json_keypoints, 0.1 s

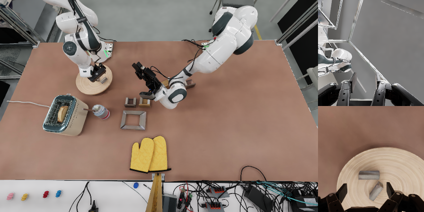R 268 -441 100, -16 -3 -99, 72 -68 -10, 84. L 409 -93 410, -34 -57 75, 39 64 66, 43. Camera 828 28 931, -35 -1 -94, 0 100 -1
{"right": {"points": [288.0, -436.5, 218.4, 230.8, -405.1, 105.1, 306.1, -475.9, 95.1]}, "left": {"points": [450.0, -24.5, 319.5, 421.7, -72.2, 430.5, 397.2, -113.0, 388.6]}}

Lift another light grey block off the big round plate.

{"right": {"points": [288.0, -436.5, 218.4, 230.8, -405.1, 105.1, 306.0, -475.9, 95.1]}, "left": {"points": [450.0, -25.3, 317.1, 421.7, -73.7, 428.0, 397.2, -114.8, 385.2]}}
